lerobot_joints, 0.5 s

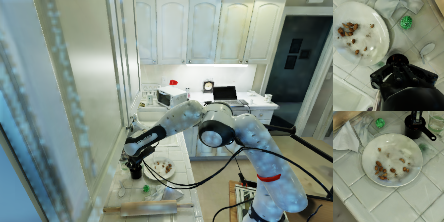R joints 2 38 -12 -92 9 129 13, 685 -100 54, -1 -2 -100, 44 90 -2, 6. Camera 286 568 792, 27 -87 -41, -96 -29 0
{"j1.pos": 2.3, "j2.pos": 37.8, "j3.pos": -12.3, "j4.pos": -91.7, "j5.pos": 9.0, "j6.pos": 128.6, "j7.pos": 12.6, "grip.pos": 7}

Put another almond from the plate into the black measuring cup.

{"j1.pos": 1.5, "j2.pos": 38.5, "j3.pos": -11.5, "j4.pos": -91.9, "j5.pos": 10.0, "j6.pos": 129.8, "j7.pos": 11.2, "grip.pos": 0}
